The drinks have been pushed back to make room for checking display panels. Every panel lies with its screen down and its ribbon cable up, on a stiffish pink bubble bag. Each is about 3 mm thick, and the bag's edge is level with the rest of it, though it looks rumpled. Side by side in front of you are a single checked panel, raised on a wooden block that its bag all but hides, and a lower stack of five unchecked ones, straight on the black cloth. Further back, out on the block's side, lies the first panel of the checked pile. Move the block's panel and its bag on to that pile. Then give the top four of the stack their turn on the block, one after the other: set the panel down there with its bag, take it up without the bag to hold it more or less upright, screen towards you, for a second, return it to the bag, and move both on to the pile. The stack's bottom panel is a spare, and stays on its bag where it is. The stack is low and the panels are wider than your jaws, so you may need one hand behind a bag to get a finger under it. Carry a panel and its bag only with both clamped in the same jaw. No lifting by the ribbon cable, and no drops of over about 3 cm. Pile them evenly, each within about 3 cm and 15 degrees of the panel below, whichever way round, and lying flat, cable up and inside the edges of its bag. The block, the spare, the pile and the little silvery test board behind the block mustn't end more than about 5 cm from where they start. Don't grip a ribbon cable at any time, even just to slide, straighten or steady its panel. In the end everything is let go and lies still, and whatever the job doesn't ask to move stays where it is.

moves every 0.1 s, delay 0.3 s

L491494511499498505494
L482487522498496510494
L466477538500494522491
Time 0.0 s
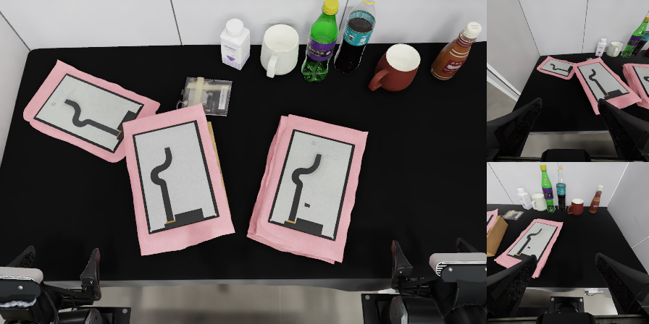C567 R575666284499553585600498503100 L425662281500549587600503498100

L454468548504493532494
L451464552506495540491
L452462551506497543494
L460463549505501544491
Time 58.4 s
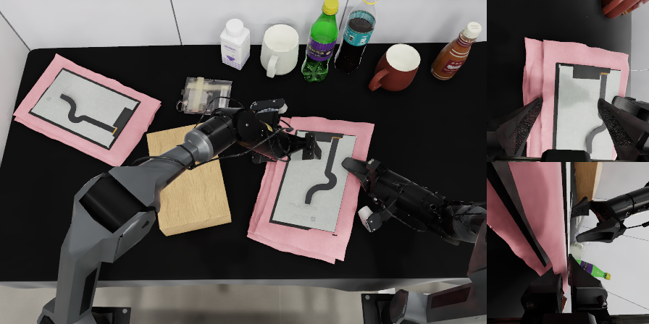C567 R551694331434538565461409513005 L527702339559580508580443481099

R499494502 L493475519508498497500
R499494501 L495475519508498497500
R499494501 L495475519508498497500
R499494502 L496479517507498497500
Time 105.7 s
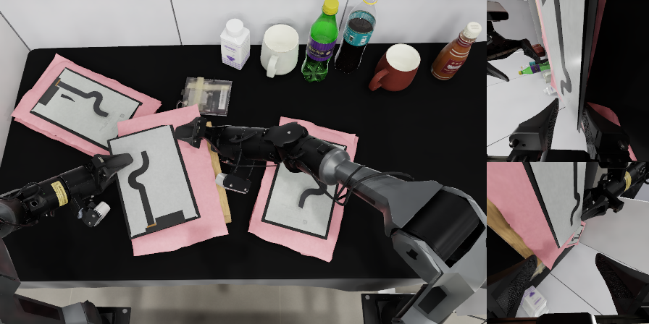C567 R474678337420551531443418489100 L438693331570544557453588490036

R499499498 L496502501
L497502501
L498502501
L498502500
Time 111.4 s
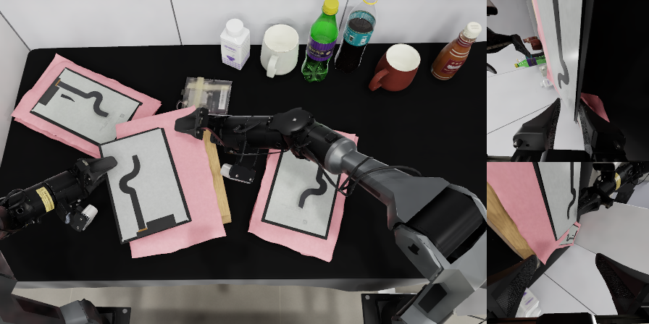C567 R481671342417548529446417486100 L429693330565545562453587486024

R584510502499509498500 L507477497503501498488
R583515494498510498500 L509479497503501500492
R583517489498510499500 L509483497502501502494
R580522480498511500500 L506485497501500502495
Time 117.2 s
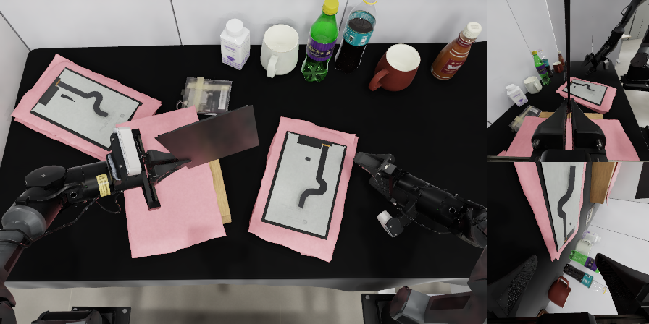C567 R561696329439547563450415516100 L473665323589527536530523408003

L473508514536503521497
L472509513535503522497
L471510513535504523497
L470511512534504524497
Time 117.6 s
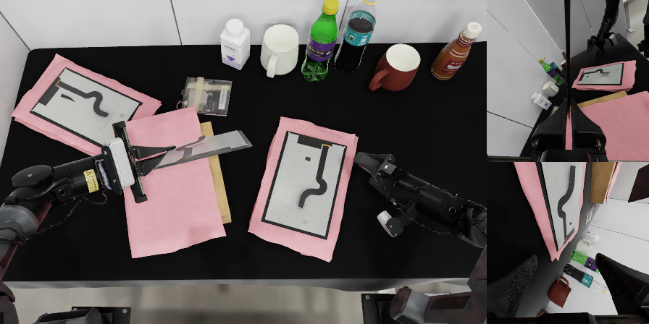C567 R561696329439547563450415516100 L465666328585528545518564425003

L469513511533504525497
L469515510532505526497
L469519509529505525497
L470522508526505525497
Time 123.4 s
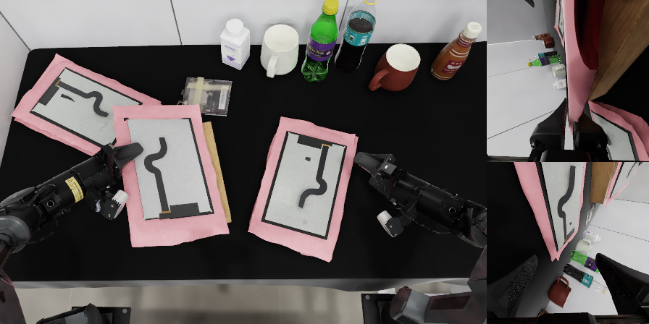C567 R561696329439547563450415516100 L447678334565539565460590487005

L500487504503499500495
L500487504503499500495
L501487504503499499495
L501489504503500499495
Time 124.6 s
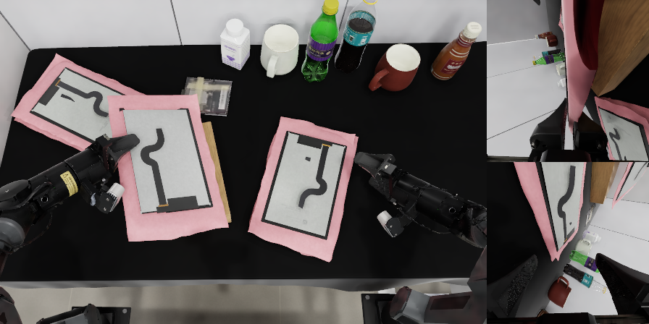C567 R561696329439547563450415516100 L447673335565537567460591488005

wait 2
L494489508504496501495
L488477516509493502495
L471472533511485502495
L455474547510478502495
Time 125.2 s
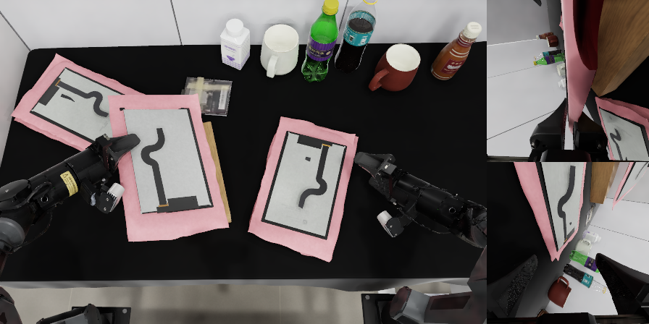C567 R561696329439547563450415516100 L447672335565536567460591489005

L440484554507472501495
L432496556503469500495
L427510552499469498495
L425518547496469498495
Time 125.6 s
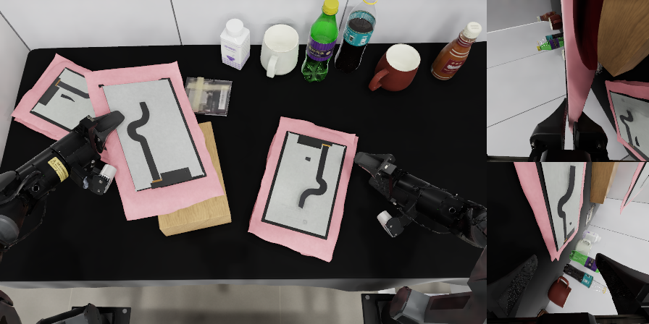C567 R561696329439547563450415516100 L437661347551527582461592494005

L425529540494470497495
L426536534492471497495
L432546525491474497495
L439551519491477497495
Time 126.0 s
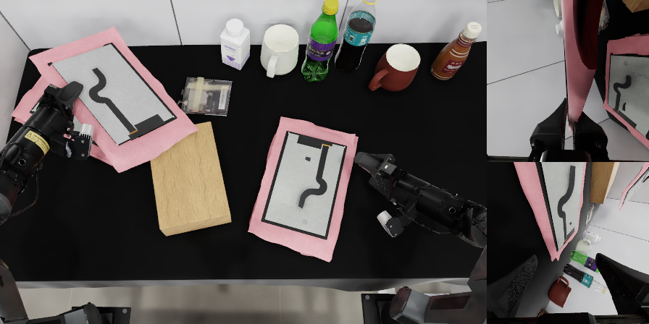C567 R561696329439547563450415516100 L413665362522527594469593480005

L454550510493483499495
L467547504494487500495
L482535501496493501495
L492526499498497501495
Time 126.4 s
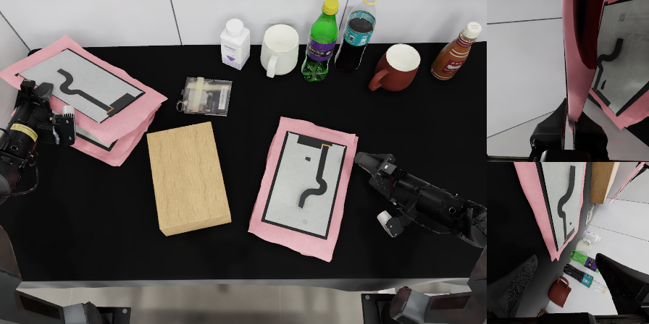C567 R561696329439547563450415516100 L393680369498535593481592465005

L498521498499500502514
L499520496498501502513
L499522495496502503525
L499527494493502504517
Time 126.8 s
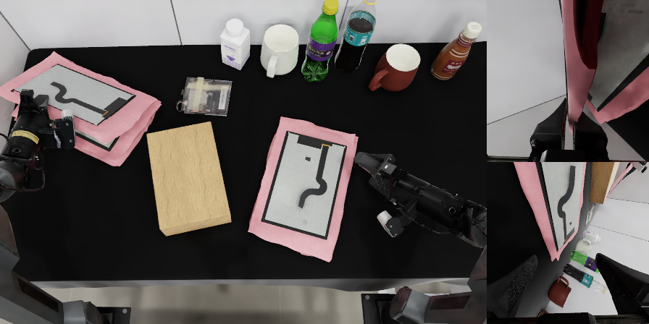C567 R561696329439547563450415516100 L389689369491538592484591461008

L500531493491502505515
L501532493491501505507
L498527487492501504500
L496522482493501503500
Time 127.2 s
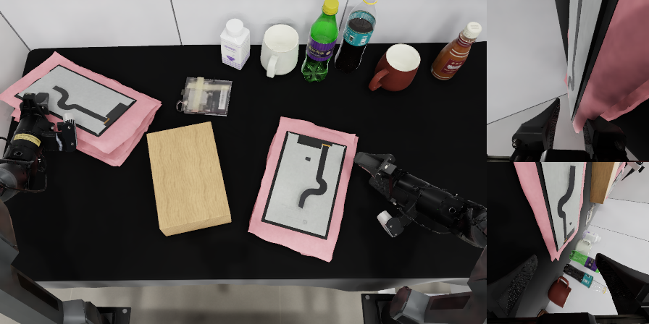C567 R561696329439547563450415516100 L388693369491539592482590460036

L494517475494502502500
L490513470495503502500
L489509467497503502500
L489506467498503502500
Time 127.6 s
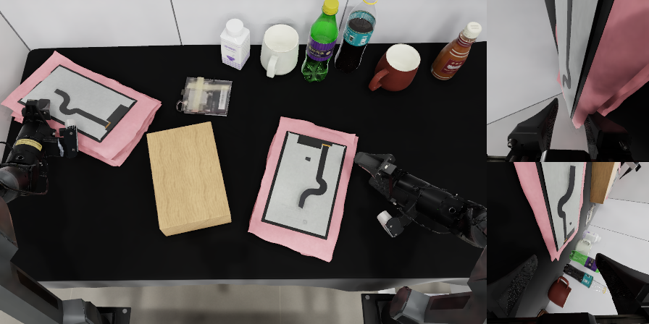C567 R561696329439547563450415516100 L386698365489543590482588456039

L492497471498503502500
L495488476497503502500
L500493483496503501500
L502503488495502501500
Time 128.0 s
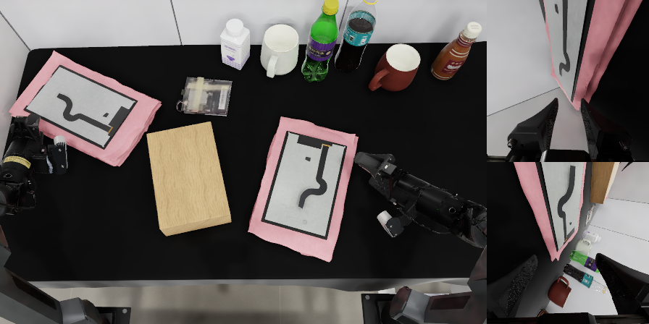C567 R561696329439547563450415516100 L381697357489543590481588456039

L503512491494502501500
L502515491494501501500
L502515491494501501500
L502514492494501501500
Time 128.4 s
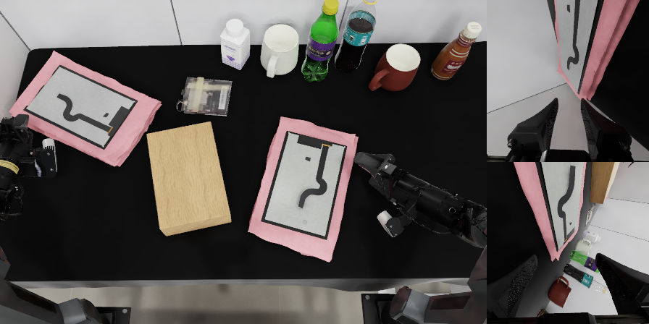C567 R561696329439547563450415516100 L380691354490540591480589459039

L502512494495501501500
L501508496497501501500
L501504498
L500502499
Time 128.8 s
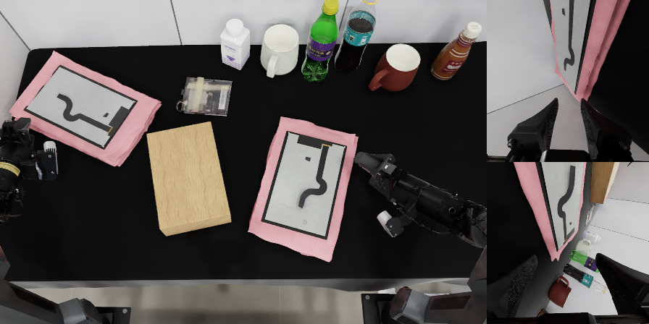C567 R561696329439547563450415516100 L381694353491543590480587456039

hold
hold
L503485497502497499508
L506469495504494498508
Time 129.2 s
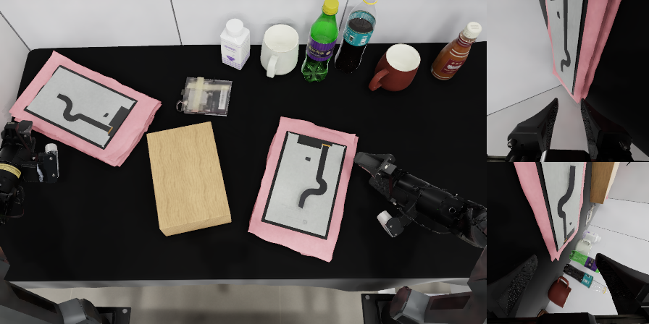C567 R561696329439547563450415516100 L381694352491544589479587455039

L528456499505489487511
L548450504505485475508
L566459508501485464512
L572470509498485458508
L576480510494487455511
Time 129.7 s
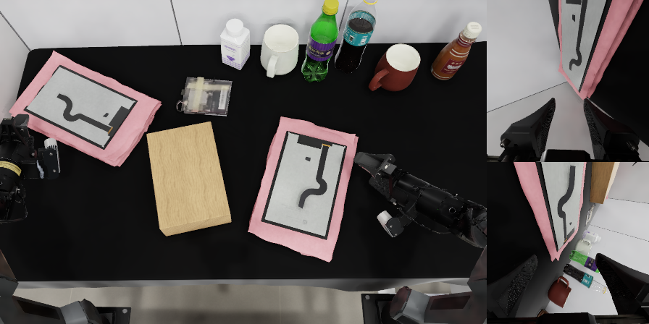C567 R561696329439547563450415516100 L388683352487542590490590457053

L578484511492488455508
L581489509488488456512
L583491508485489457508
L585496505481489458511
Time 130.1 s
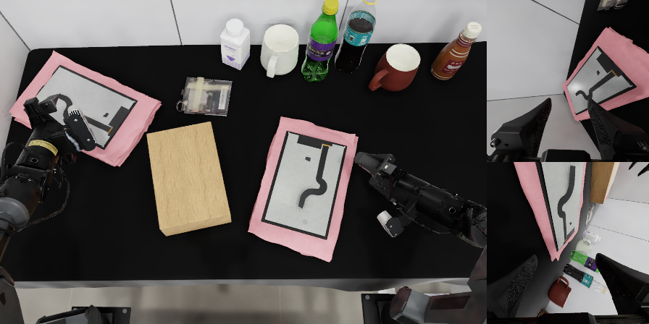C567 R561696329439547563450415516100 L409677355493549587530584455065

L587501503478490460508
L588506499475491462512
L589507497474491465508
L589508494472492467511
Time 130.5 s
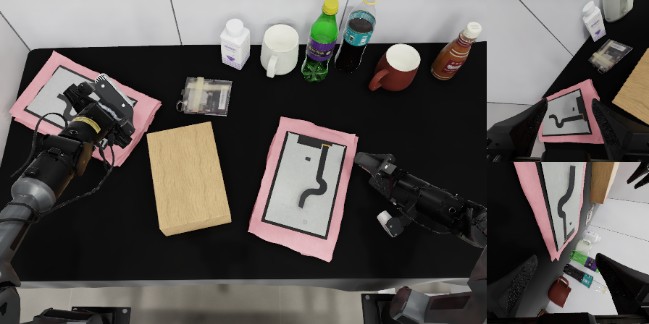C567 R561696329439547563450415516100 L436674359509562578568554450079

L589508492471492469508
L588510488469492472507
L588511485468493474500
L587514481467494476500
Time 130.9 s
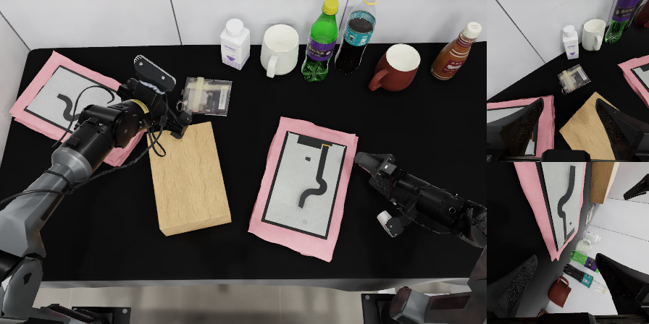C567 R561696329439547563450415516100 L468678359531575558586505449095

L586516478467495477500
L581522476468496480500
L576527475470497482500
L557532480478498487500
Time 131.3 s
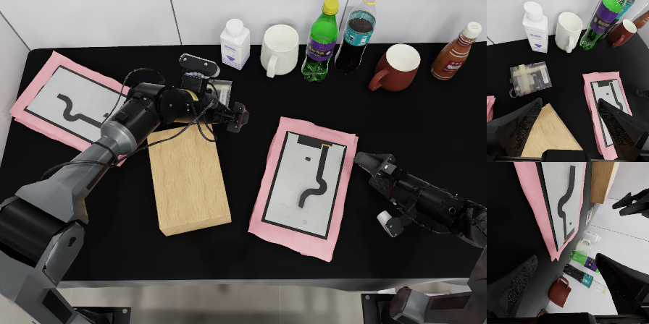C567 R561696329439547563450415516100 L495683355548580534585465461098

L539534485485498491500
L524528489491499496500
L517521492496500498500
L513514492498502500500
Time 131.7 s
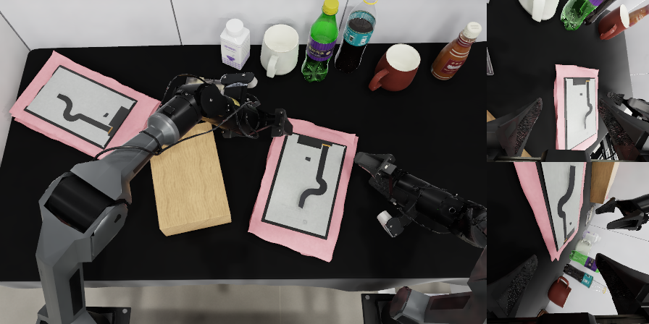C567 R561696329439547563450415516100 L513693349559579515580445476098

L512510492
L509505494
L507501497
L505500499
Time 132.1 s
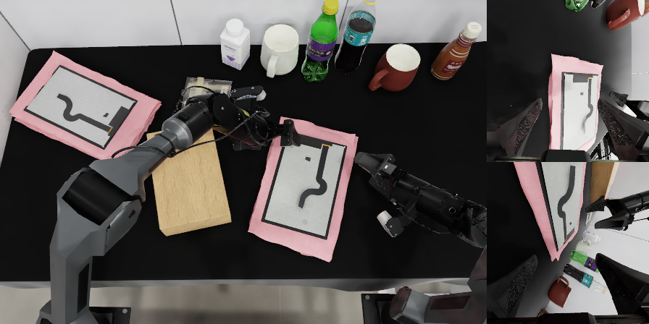C567 R561696329439547563450415516100 L518701346560579510579443479098

L505500499
L505500499
L505500499
L504500499
L502500500
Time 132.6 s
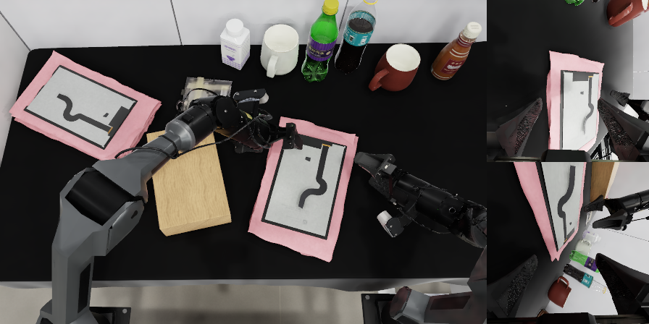C567 R561696329439547563450415516100 L519701346560579510579443479098

hold
hold
hold
R497505501 L503502497499501500500
